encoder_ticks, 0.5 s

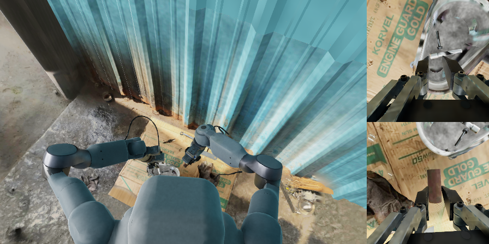R joints -10 72 -57 59 -17 14 -61, 441 -18 107, -15 23 -96, 59 80 10, 21. L joints 0 -47 80 -82 -37 28 26, 410 149 107, 4 -28 -96, -99 -16 0, 21. Camera -16 -6 1479, 46 2 -89, 7 -100 1
1939,2865,1399,2721,1852,2211,1350,21,2050,1514,2961,1110,1630,2362,2341,21

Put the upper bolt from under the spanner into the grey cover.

1941,2863,1401,2723,1853,2208,1349,0,2045,1456,3010,1476,1729,1922,2560,27
